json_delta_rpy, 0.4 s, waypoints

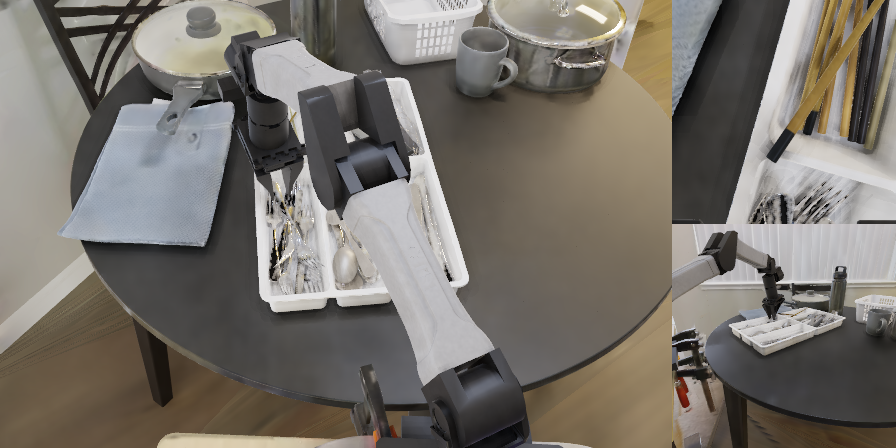R 473 248 47, 24 7 -97, 43 -90 4, 23. Camera -354 125 819, 70 3 -71, 5 -100 0

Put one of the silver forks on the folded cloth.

{"arm": {"position": {"x": 3.1, "y": 2.9, "z": -15.4}, "rotation": {"roll": -0.2, "pitch": 0.0, "yaw": 0.1}, "grip": 0.31}}
